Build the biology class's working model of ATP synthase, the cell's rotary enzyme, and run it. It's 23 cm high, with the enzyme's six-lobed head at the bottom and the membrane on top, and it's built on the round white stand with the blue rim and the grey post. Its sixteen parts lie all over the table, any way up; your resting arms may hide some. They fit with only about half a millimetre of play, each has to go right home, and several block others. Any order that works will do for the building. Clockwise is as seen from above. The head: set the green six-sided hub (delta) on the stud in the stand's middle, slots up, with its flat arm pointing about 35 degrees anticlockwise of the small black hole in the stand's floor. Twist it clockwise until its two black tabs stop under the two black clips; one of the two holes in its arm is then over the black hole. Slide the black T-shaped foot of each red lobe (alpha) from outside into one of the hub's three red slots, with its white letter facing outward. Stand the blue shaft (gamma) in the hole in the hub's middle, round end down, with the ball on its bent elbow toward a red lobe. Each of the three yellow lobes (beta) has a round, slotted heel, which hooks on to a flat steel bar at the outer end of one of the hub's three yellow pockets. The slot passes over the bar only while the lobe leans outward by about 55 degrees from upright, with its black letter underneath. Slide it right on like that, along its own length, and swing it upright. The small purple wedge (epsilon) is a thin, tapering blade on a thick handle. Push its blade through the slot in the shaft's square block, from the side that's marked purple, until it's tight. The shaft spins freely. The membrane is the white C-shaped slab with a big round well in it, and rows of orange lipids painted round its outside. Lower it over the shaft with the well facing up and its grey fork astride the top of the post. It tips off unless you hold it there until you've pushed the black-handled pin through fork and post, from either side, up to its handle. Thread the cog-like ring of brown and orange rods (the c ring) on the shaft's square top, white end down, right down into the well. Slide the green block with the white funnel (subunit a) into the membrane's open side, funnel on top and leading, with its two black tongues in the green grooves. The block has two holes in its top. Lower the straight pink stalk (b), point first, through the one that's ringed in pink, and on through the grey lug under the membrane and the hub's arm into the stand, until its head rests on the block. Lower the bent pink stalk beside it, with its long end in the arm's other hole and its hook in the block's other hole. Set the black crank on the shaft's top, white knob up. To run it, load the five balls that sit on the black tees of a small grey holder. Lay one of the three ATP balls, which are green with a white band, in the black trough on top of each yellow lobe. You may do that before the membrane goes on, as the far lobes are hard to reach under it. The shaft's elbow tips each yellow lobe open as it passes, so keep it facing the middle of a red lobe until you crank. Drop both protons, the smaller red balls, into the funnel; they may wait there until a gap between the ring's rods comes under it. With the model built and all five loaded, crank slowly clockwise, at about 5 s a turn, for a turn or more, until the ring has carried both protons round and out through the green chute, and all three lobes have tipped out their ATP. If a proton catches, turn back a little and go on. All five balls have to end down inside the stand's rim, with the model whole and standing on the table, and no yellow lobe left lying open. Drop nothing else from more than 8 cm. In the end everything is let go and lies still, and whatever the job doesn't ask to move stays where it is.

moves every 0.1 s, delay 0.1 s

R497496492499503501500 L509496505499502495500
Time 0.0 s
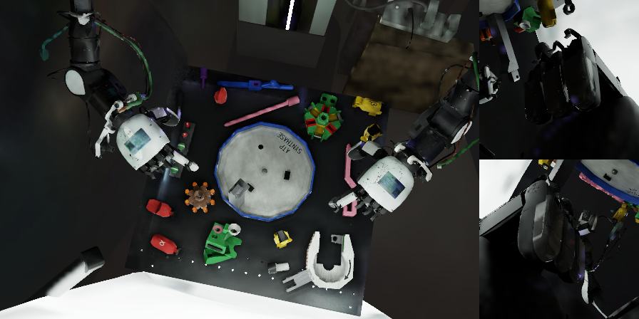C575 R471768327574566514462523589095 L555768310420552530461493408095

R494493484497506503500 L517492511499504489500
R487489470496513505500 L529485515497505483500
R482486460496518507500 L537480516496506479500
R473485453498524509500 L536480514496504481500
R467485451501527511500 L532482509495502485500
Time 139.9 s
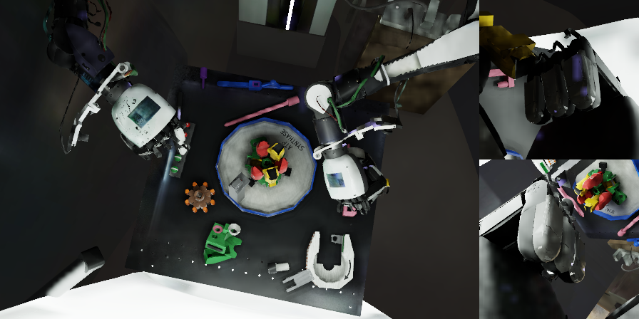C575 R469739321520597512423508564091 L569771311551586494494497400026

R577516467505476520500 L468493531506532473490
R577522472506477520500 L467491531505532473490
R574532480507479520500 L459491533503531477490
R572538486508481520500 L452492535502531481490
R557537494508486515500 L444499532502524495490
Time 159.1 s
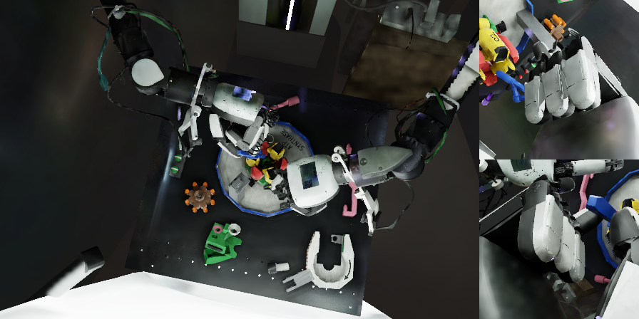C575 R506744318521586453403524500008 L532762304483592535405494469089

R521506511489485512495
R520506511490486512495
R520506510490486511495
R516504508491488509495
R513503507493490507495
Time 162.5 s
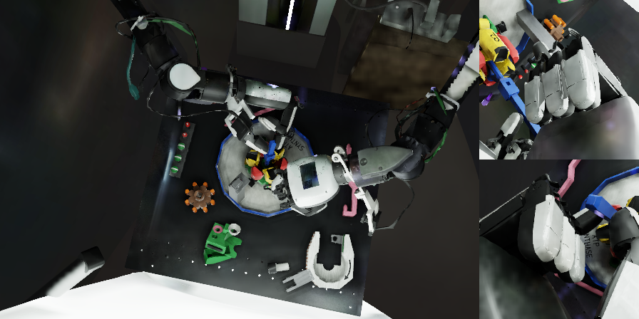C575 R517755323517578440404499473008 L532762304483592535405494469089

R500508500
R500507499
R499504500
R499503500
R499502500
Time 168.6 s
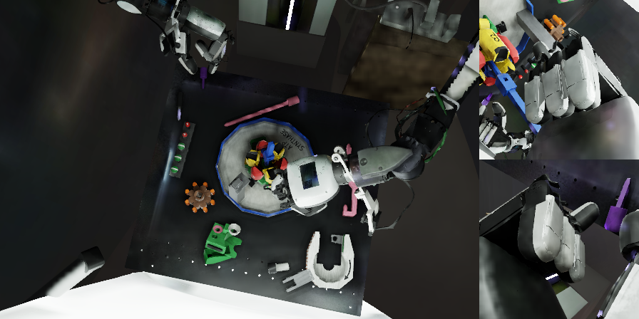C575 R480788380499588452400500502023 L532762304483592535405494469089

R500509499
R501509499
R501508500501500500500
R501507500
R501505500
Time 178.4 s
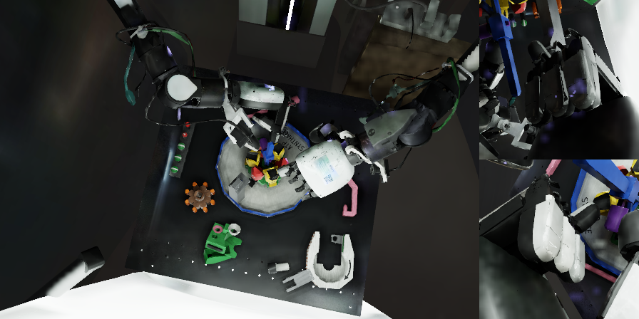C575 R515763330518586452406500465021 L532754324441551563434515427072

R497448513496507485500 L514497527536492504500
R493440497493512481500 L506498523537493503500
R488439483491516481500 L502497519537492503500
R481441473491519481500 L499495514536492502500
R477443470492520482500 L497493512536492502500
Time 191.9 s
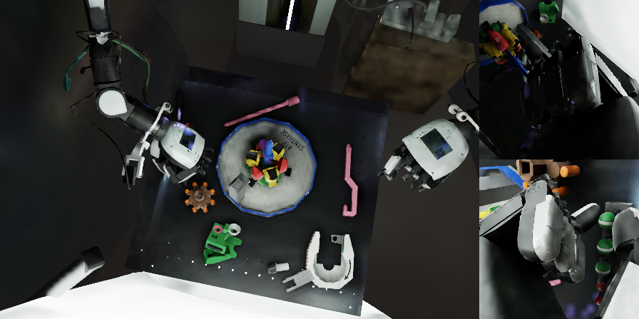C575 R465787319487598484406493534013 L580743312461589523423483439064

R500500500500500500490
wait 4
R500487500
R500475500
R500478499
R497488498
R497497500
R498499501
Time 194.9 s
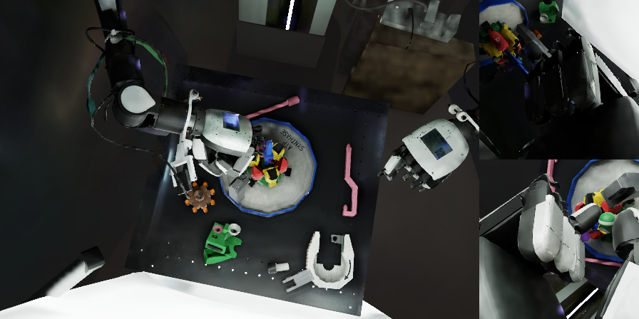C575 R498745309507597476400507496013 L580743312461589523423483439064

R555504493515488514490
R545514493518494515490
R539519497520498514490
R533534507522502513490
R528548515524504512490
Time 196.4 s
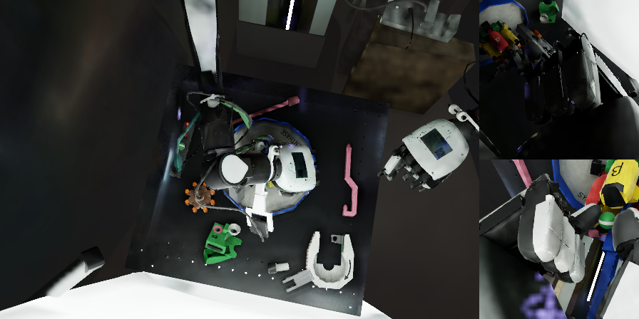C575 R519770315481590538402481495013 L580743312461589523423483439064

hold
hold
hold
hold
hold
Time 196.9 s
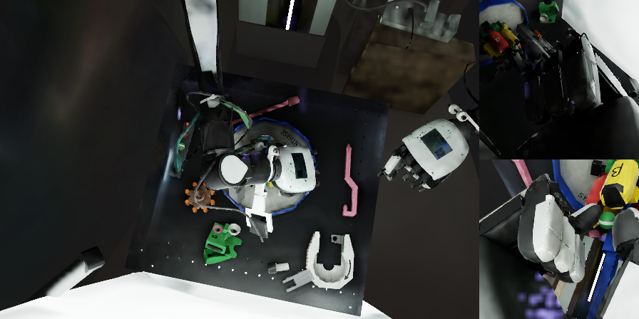C575 R519770315481591538402482495013 L580743312461589523423483439064

hold
R500503499
R500506499
R501505499
R502506501
R502506501
R502506501
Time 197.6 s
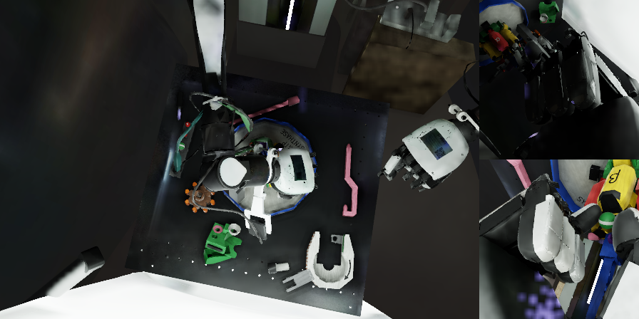C575 R519771314481591537402482495013 L580743312461589523423483439065

R501507501
R501505500
R500503501
R499503501
R499503501
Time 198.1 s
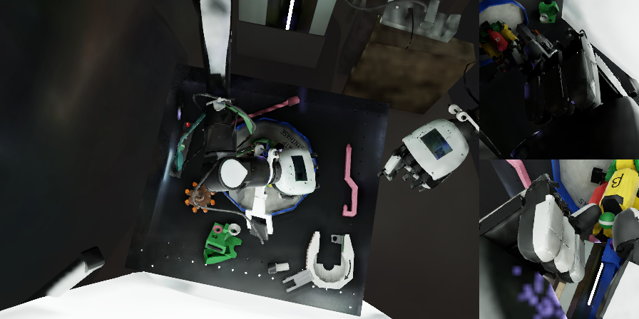C575 R520772314482591537402483495013 L580743312461589523423483439065

R499502501
R499502500
R499502500
R499502500
R499502501
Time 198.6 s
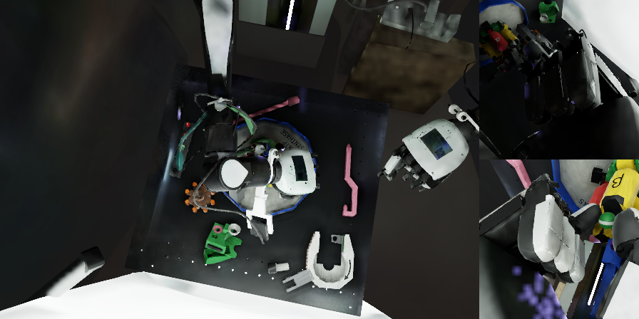C575 R520772314482591538402483495013 L580743312461589523423483439065

R499501501
R500500500
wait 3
R500500500500500500514
R500500500500500500514
R500500500500500500511
R500500500500500500507
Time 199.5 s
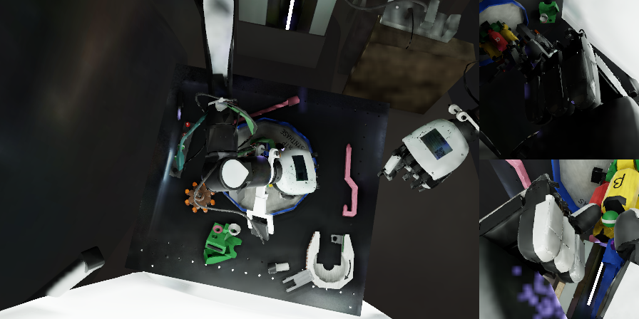C575 R520772314482591538402482495016 L580743312461589523423483439065

R500500500500500500506
R500500500500500500505
R500500500500500500505
R500500500500500500505
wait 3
R502495498499499499509
R504489496498498499509
R508475491494497497508
R514463486492496494506
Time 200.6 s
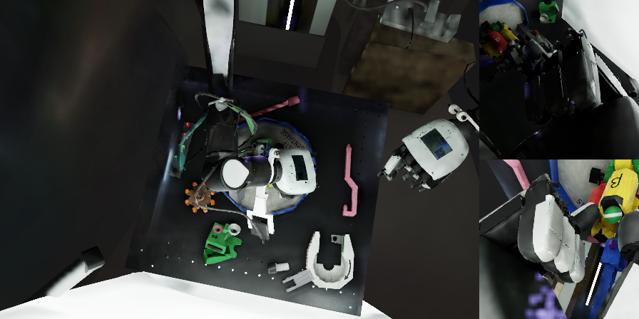C575 R519771313480591536402481494022 L580743312461589523423483439065

R517445478487496491505
R516436475485497490505
R499441472484503488505
R480451469484508487500
R449476474488514489500
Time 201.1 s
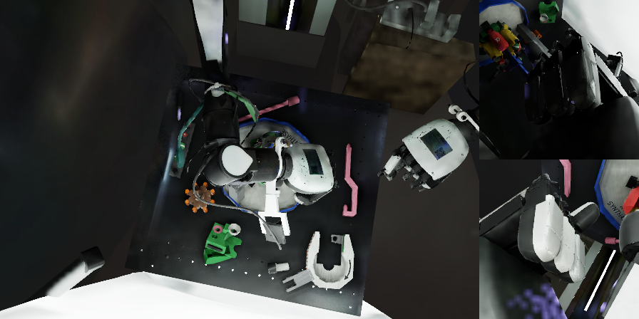C575 R526749303492599515400493493023 L580743312461589523423483439065

R427498480493518491500
R417507489495520491500
R416506495495520491500
R419508504496519492500
R421513511498519494500
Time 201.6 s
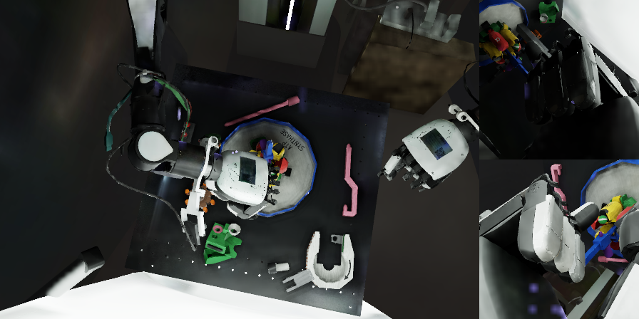C575 R498748297508600503402507518023 L580743312461589523423483439065

R436527521501516496500
R449537529503514497500
R458541537505513498500
R461539542507513499500
R463534545507514500500
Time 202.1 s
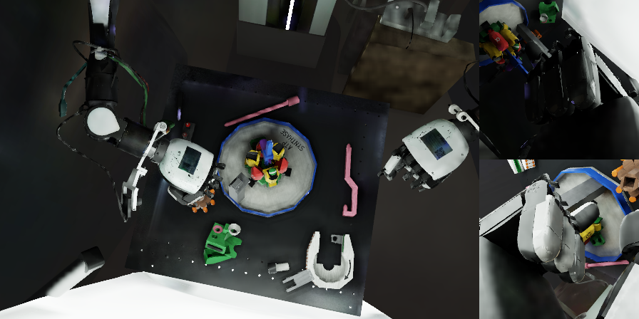C575 R476764308513599503409510540023 L580743312461589523423483439065

R464531547507515501500
R478526537506511500500
R490522525505507500500
R499511511503503499500
R504502504
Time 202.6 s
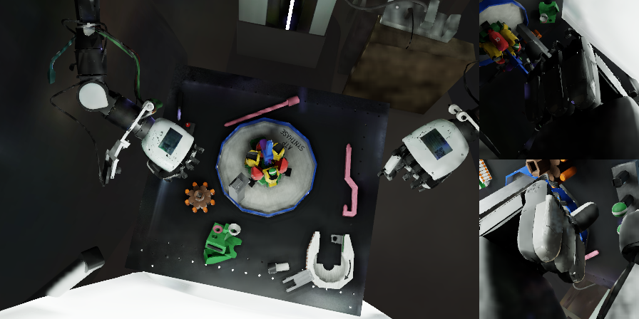C575 R464779324511599511416503554023 L580743312461589523423483439065

R504497499
R504496498
R504496498
R504496499
R503497499
R502498499
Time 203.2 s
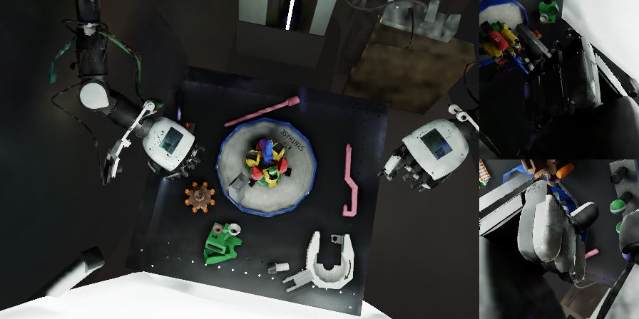C575 R465779325512599512416504555023 L580743312461589523423483439065

hold
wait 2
R502506501
R503511501
R503512502
R502512502
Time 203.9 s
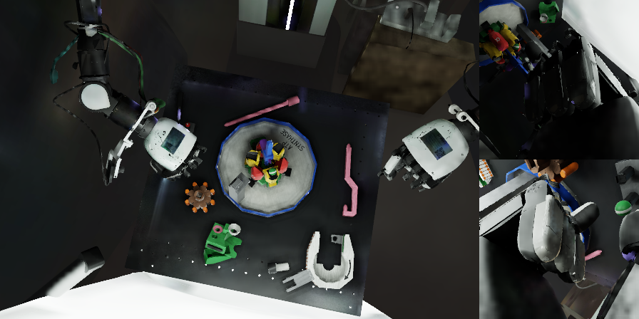C575 R467781325513598511416505554023 L580743312461589523423483439065

R501510501
R500510501
R500508501
R500508500
R500509500
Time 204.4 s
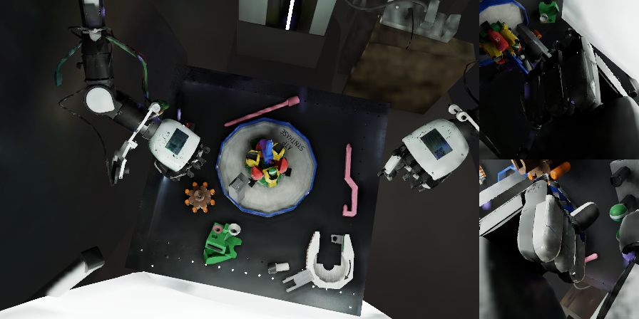C575 R468784325514598511416506554023 L580743312461589523423483439065

R500508501
R500506501
R499503500500501500491
R499502500500501500491
R498502500500500501494
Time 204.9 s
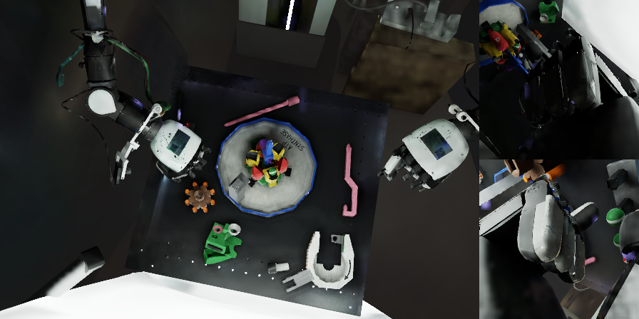C575 R468786325514598511416506554022 L580743312461589523423483439065

R498501500
hold
hold
hold
R500500499500500500483
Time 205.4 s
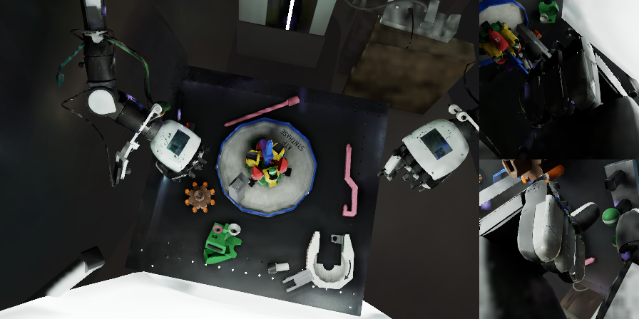C575 R468786326513598511416505554019 L580743312461589523423483439065

R500500500500500500483
R500500500500500500490
R500500500500500500490
R500500500500500500490
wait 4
R500488500
R500475500
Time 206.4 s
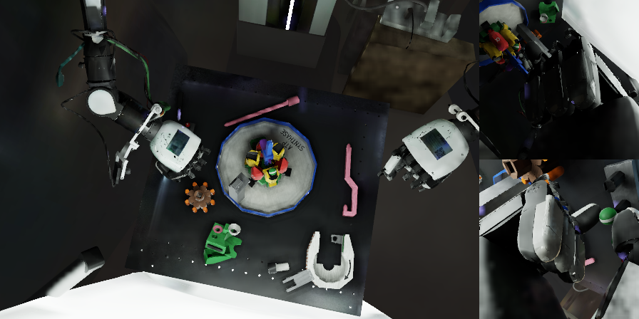C575 R468786326513598512416504555013 L580743312461589523423483439065

R500478499
R497488498
R497498500
hold
hold
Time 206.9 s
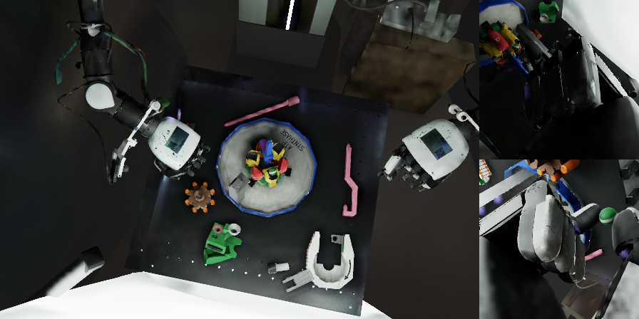C575 R468780325513598511416505555013 L580743312461589523423483439065

hold
R508491496497501497490
R517482491494501493490
R530468486489502487490
R538458483486504484490
R540451484486506481490
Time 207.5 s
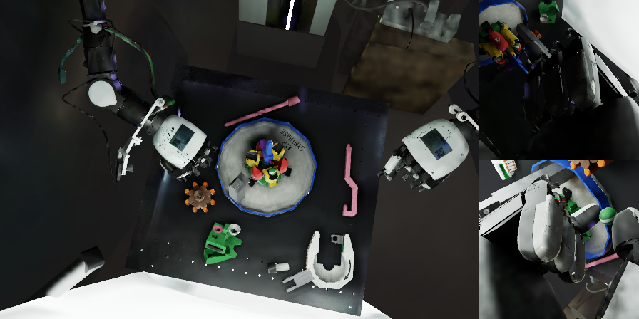C575 R477770320526596497420524555013 L580743312461589523423483439065

R539448485487507480490
R535446485489511479490
R534445485490513478490
R531454489496517478490
R529464492501519478490
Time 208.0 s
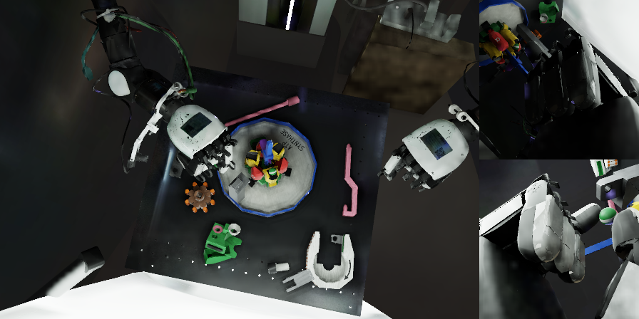C575 R492748312550582471442556559013 L580743312461589523423483439065

R527489501510518482490
R527508507516516485491
R528530517523512490491
R532545525527508493491
R529544527524503496491
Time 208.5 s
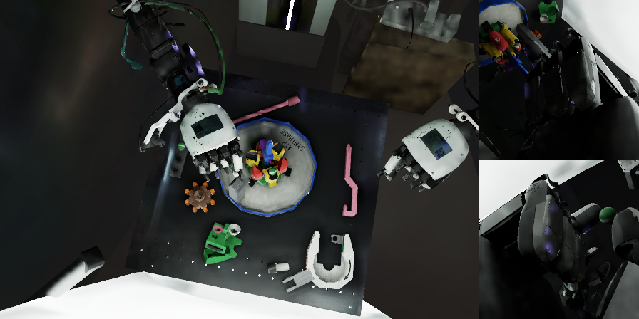C575 R500747311556576468476552582013 L580743312461589523423483439065

R525536524518500497491
R518528520513499499491
R514524517512499500491
R511519514509499500491
R509514511507499500491
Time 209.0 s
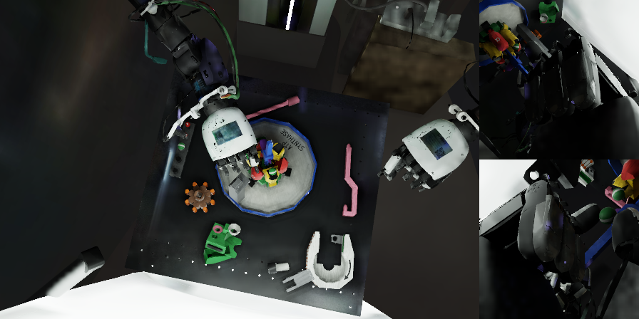C575 R508763321557581488479529593012 L580743312461589523423483439065

R507508507504499500491
R504503503
R502500501
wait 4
R500503500
R500506501
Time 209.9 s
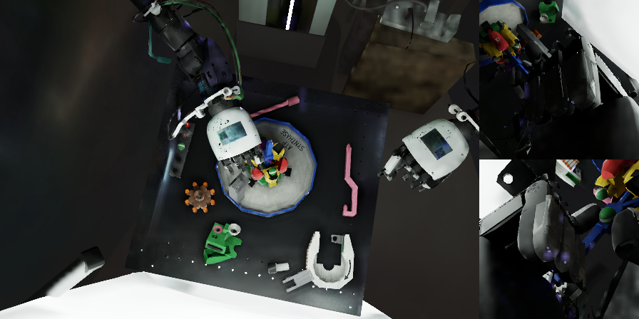C575 R510765323557582492478524594012 L580743312461589523423483439065

R499509501
R498509501
R497509499
R498506499
R499505499
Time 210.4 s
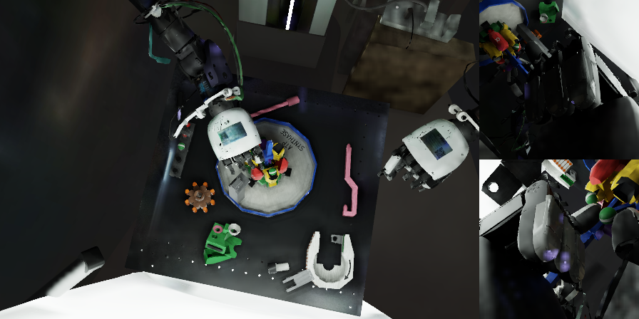C575 R510769324557582493478524595012 L580743312461589523423483439065

R499505499
R499506499
R499507498
R499505498
R500502499
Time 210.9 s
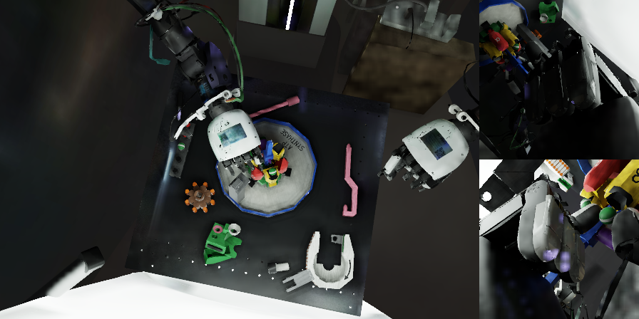C575 R510771324557582493478524595012 L580743312461589523423483439065

hold
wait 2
R500500499499500500515
R500500500500500500515
R500501500500500500512
R500500500500500500507
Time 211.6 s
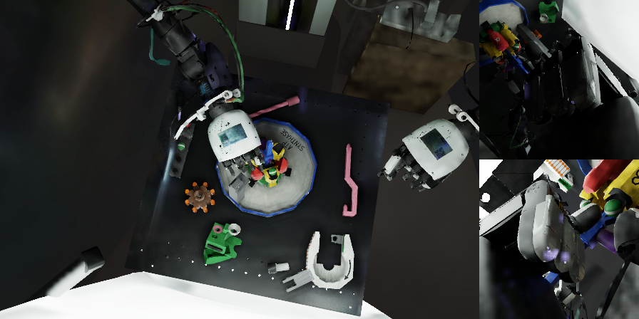C575 R510771324557582492478524594016 L580743312461589523423483439065

R500500500500500500506
R500500500500500500505
R500500500500500500505
R497498500
R494496500
R488493499
R482490498
R479484495496500501509
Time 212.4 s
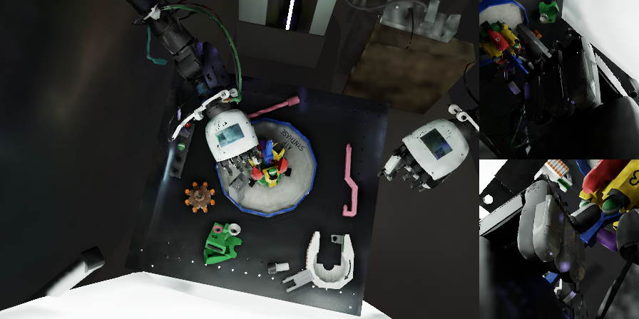C575 R508770324558581494477524594018 L580743312461589523423483439065

R479481493493499502509
R478476491488496505508
R479473490484493507506
R475476493481488512505
R472480497481486516505
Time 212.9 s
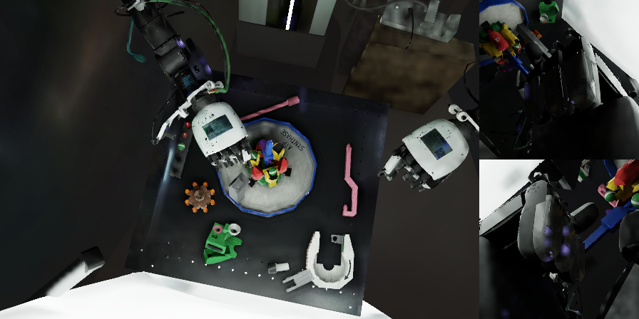C575 R501760322554583485464539585022 L580743312461589523423483439065

R466496503485484520500
R463507507489483522500
R455524511495484526500
R450535514499485529500
R447540515503488528500
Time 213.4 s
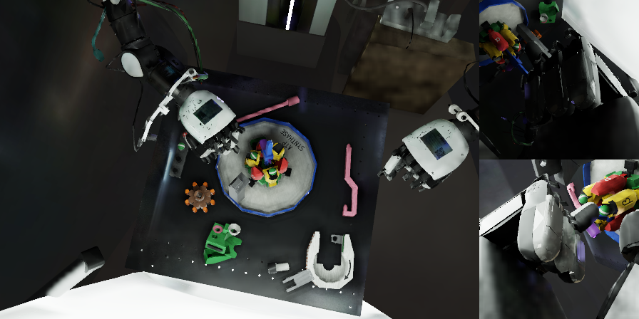C575 R489764327531594485431533564023 L580743312461589523423483439065

R448540515506490526500
R459530511505493519500
R470521507503496513500
R486510503502498506500
R495503501
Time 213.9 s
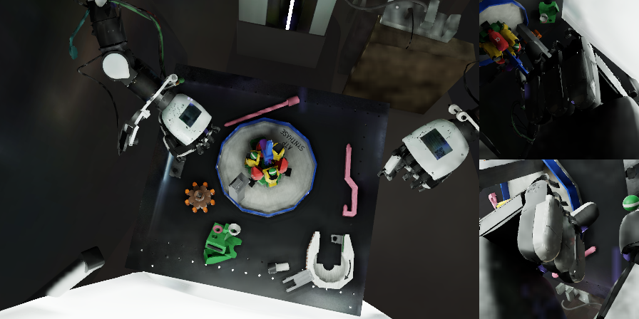C575 R469779333500600495417503556023 L580743312461589523423483439065

hold
hold
hold
R501507500
R501512499
R501512501
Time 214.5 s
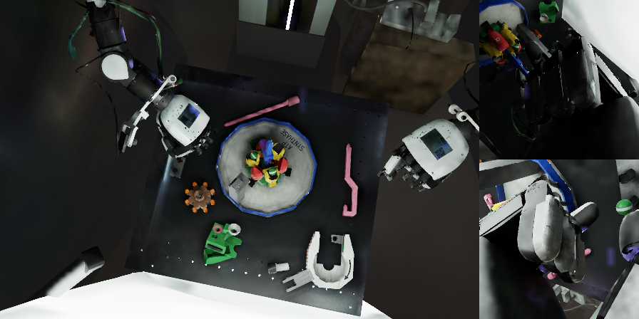C575 R469780332499600494417502555023 L580743312461589523423483439065

R501510501
R501509500
R500509500
R501508500
R501508500501499499500
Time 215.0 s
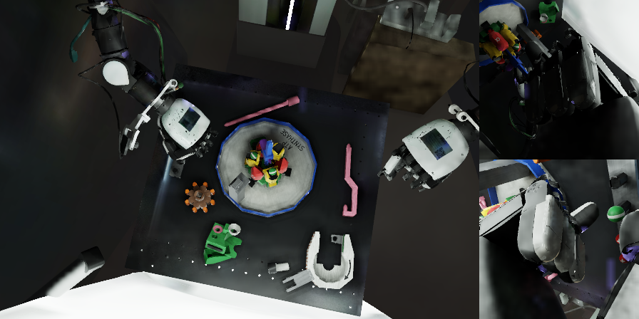C575 R469784332499600495417502555023 L580743312461589523423483439065

R501508499
R500506499
R501504500
R501503500
R500502500500500500491
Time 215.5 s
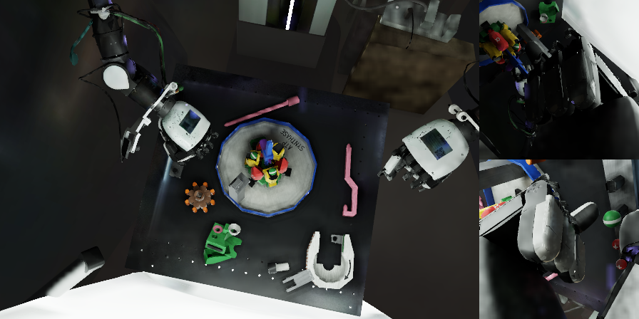C575 R470787332500600496416502554023 L580743312461589523423483439065

R500501500500500500491
R500500500500500500494
hold
hold
hold
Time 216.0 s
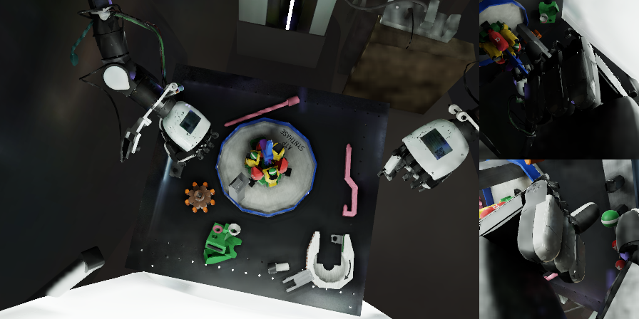C575 R470787332500600496416502554019 L580743312461589523423483439065

hold
R500500500500500500483
R500500500500500500483
R500500500500500500490
R500500500500500500490
R500500500500500500490
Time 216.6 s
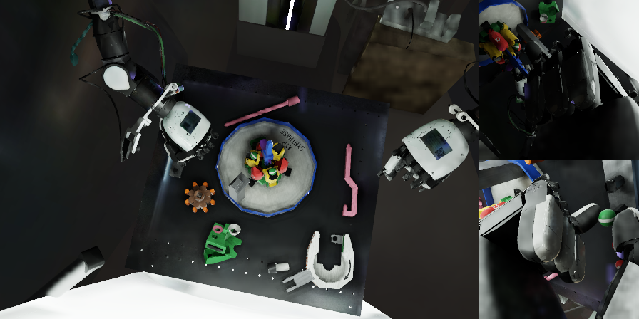C575 R470787332500600496416502554013 L580743312461589523423483439065

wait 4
R500494500
R500488500
R499483499
R498481499
R497487499
R497493499
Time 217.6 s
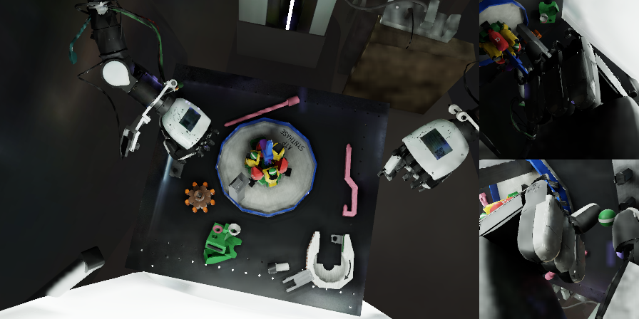C575 R470781332500600496416502554013 L580743312461589523423483439065

R498498500
hold
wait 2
R512495504500498498490
R523491507500495495490
R543487514499490493490
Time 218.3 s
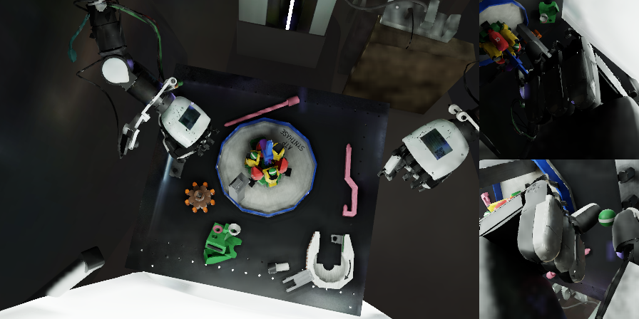C575 R471780333501600496416503554013 L580743312461589523423483439065

R556487520499487493490
R565492526499485496490
R568499528499485499490
R565503526498487502490
R563503524497488504490
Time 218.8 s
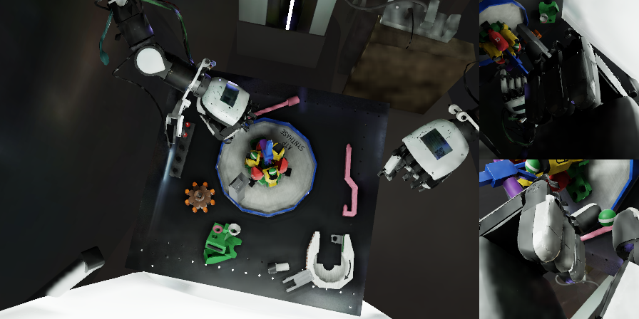C575 R498777343506600495406508534013 L580743312461589523423483439065

R564500512493495506490
R566498502489500508490
R567489496486508508490
R569480494483512507490
R554472490481518506490
